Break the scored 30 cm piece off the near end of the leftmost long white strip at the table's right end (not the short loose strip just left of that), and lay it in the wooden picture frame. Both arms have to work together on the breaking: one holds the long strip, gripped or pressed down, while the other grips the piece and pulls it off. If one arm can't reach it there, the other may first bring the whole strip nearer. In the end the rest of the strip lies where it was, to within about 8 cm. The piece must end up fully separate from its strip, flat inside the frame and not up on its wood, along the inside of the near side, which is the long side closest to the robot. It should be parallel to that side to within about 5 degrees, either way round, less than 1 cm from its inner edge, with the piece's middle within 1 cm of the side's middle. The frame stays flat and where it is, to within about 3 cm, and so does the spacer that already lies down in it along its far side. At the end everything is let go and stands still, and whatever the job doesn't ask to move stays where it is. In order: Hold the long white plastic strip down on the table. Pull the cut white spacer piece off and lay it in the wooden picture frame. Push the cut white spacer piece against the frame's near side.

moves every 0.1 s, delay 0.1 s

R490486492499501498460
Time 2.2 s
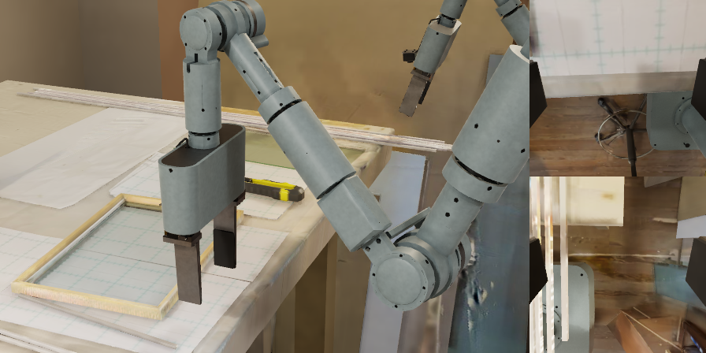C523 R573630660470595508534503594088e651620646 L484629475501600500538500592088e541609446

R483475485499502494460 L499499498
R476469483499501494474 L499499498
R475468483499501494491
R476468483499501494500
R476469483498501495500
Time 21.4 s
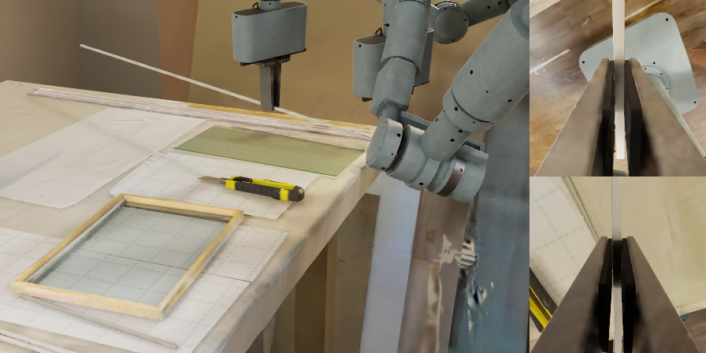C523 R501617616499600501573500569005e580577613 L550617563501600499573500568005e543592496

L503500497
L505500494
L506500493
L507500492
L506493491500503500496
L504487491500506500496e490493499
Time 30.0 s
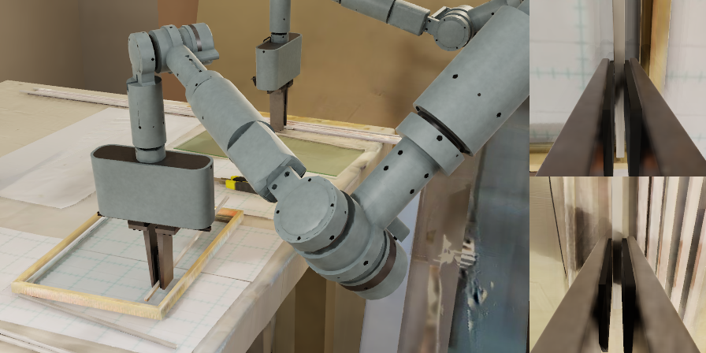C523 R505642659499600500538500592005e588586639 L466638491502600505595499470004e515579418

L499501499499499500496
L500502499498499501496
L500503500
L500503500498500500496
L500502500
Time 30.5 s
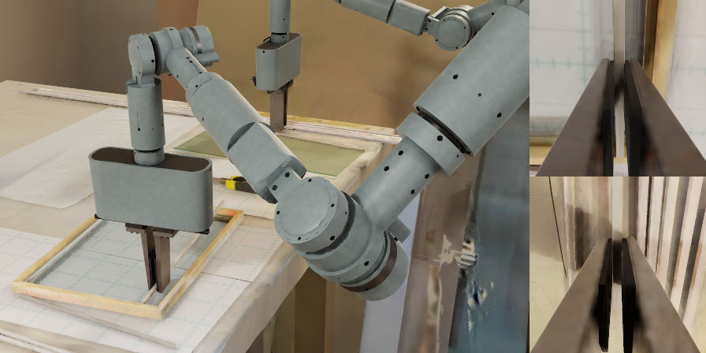C523 R505642659499600500538500592005e588586639 L466639490501600503596499471004e515579417

L500502501499500501496
L500502500498500501496
L500503500
L500502501
L500502500499500500496
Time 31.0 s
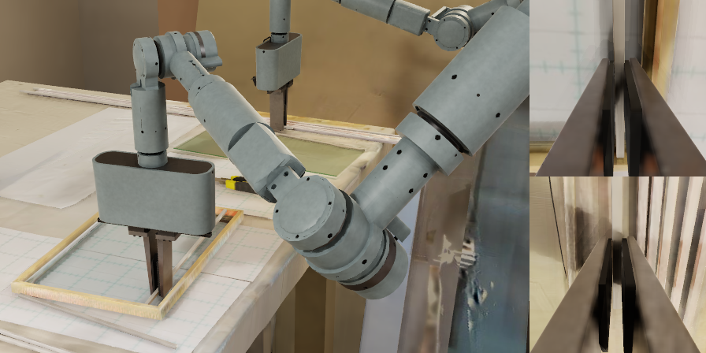C523 R505642659499600500538500592005e588586639 L466640490501600500596499471004e515580419

L500502500
L500502500
L500500500
L500500500
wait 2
L500498500500500500514
L500496500500501500507
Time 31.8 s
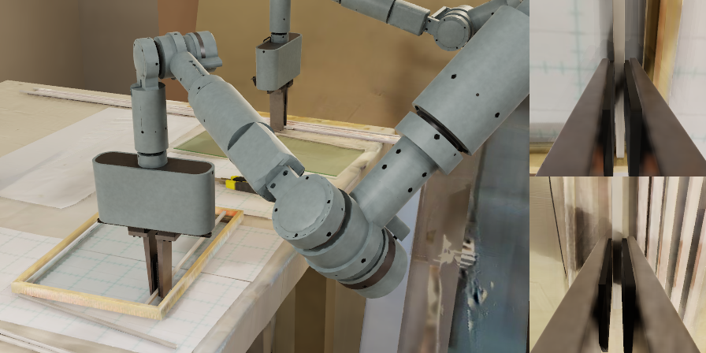C523 R505642659499600500538500592005e588586639 L466640490501600499596499471009e514580419

L499492500
L498487501
L498492501
L499498500
hold
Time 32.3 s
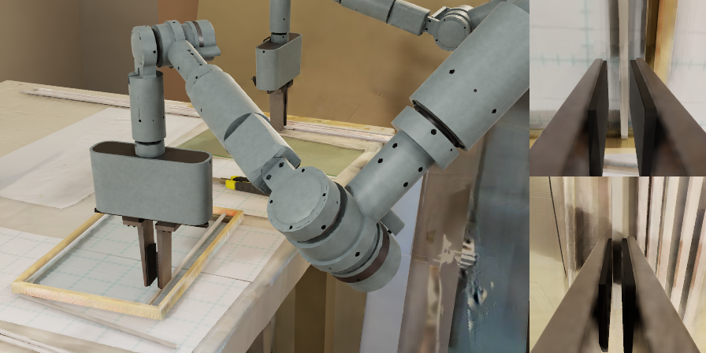C523 R505642659499600500538500592005e588586639 L465637490500600498596499470012e513578421

hold
L501502516e498502513
L504504550e493503543
L508502574e492500563
L508498562e495498553
L504498528e498498524
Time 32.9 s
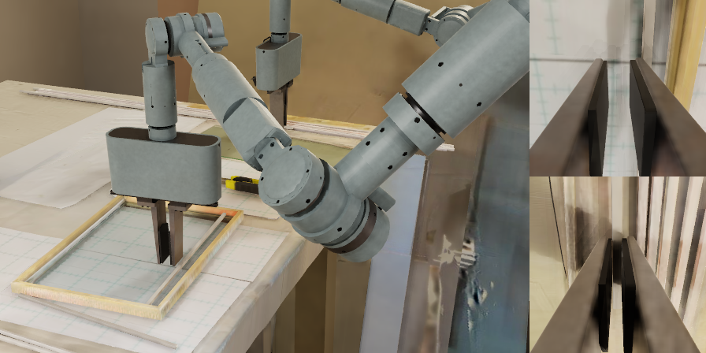C523 R505642659499600500538500592005e588586639 L468638511501600499595499470012e511579436

L500499505
hold
hold
hold
R499501499 L500503500
R498502498 L500505500
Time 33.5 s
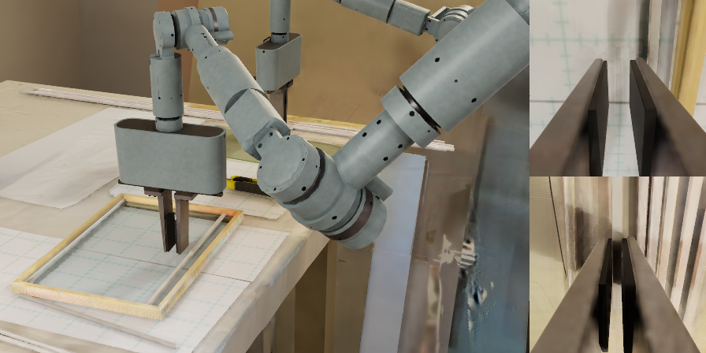C523 R505642659499600500538500592005e588586639 L468638515501600499595499470012e511578442

R498501497 L500505500
R499501497 L501504500
R500502498 L501504500
R500502500 L500504500
R500502500 L500503500
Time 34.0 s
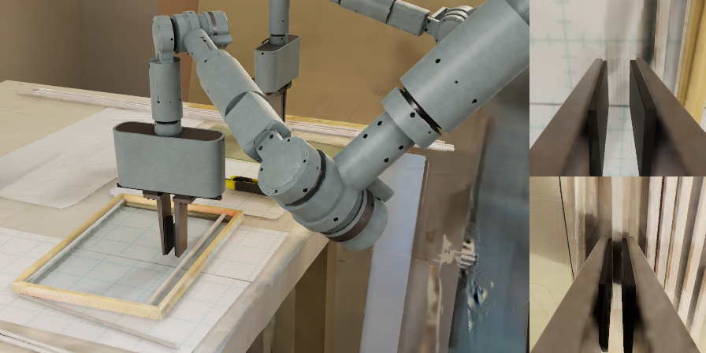C523 R504643658498600500538500593005e588586638 L468639516501600499595499470012e511579441

L501501500
L502500499
L503500499
R500501500 L502500499
L502500499
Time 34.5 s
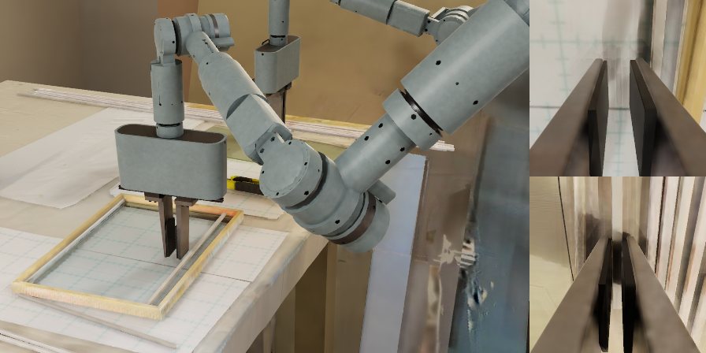C523 R504643658498600500538500593005e588586638 L468640515501600499595499470012e511579441

L502500499
Re498499495 L502500499
Re498499495 L503500499
L503501500
R500501501 L502500500
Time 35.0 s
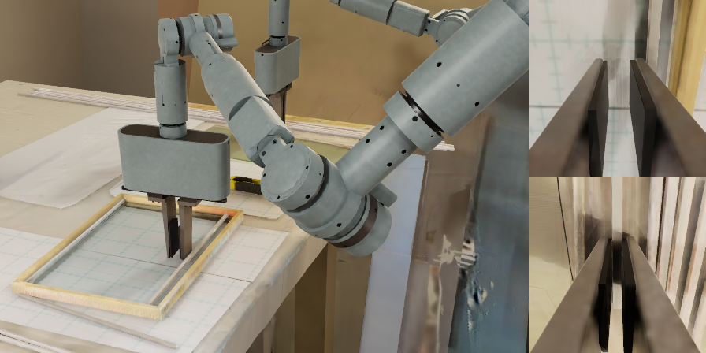C523 R504643657498600500538501592005e588586637 L469640515501600499595499470012e512580440

L502500499
L502500499
hold
hold
hold
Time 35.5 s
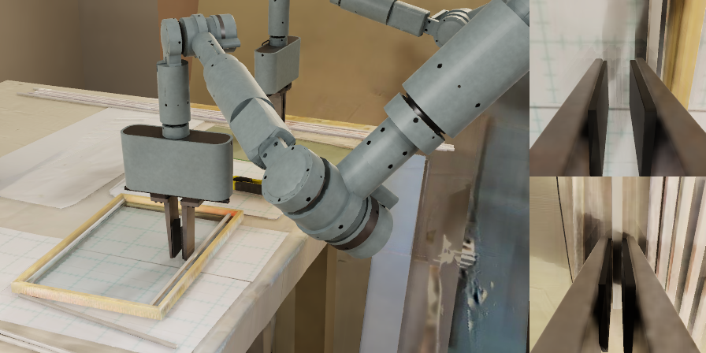C523 R504643658498600500538500593005e588586637 L470640515501600499595499470012e512580440

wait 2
R500500500500500500514 L503500499
R500500500500500500506 L506500498
R500497499 L502501499
R500494499 L497501501
R500489500 L496495502
R500485501 L496489502
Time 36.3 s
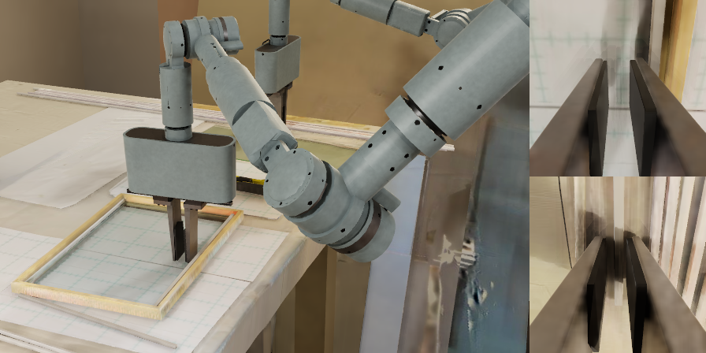C523 R505642657499600500538500593011e588586637 L471640514501600499596499470012e512580439

R502479499 L490478494
R504473498 L485468487
R506471497 L482464485
R508470497 L482464485
R509470496 L482465484
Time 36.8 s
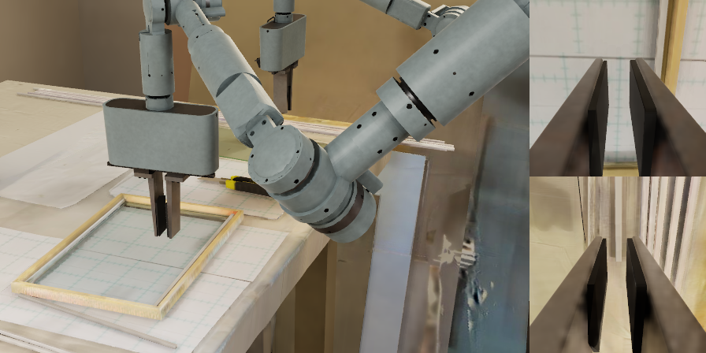C523 R508630656499600500538501592011e587584637 L465627509501600498595499470012e508574438

R510470495 L483465484
R505484498 L490480492
R500497500e498499495 L497495499
Re498499495
hold
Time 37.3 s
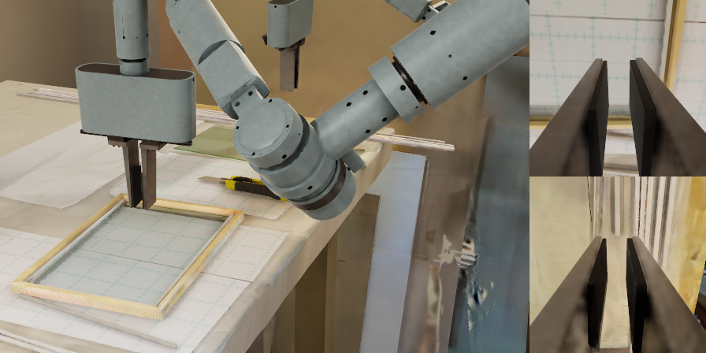C523 R510619655498600501538500592011e586583636 L459615504500600499596500471012e505567436

hold
hold
hold
hold
hold
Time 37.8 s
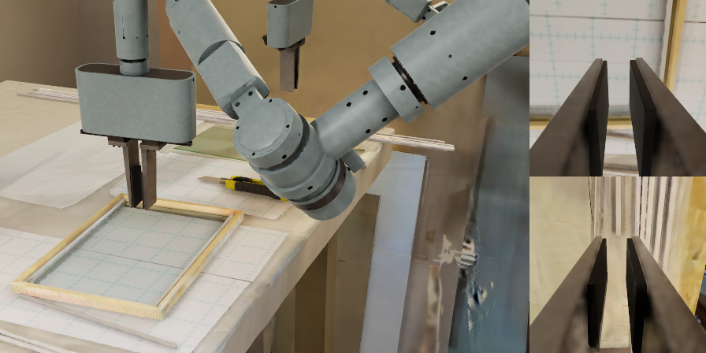C523 R510619655498600500538500592011e585583636 L459615504500600499596500471012e505567436

hold
hold
hold
hold
hold
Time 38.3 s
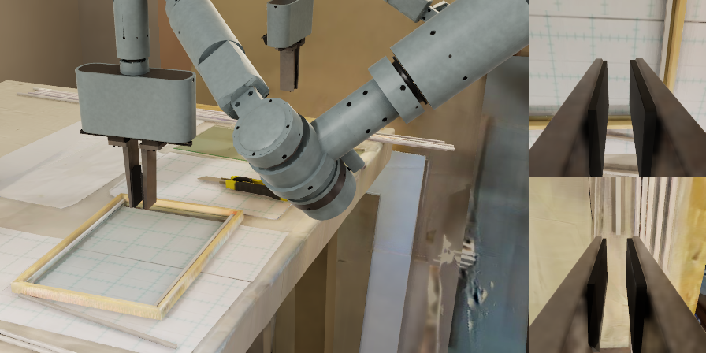C523 R510619655498600500538500592011e585583636 L459615504500600499596500471012e505567436

hold
hold
hold
hold
hold
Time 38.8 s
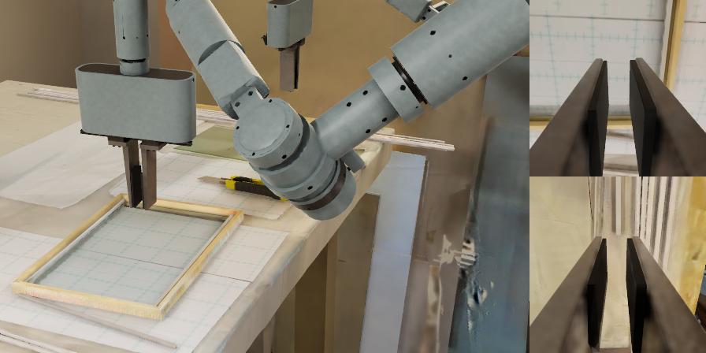C523 R510619655498600500538500592011e585583636 L459615504500600499596500471012e505567436

done
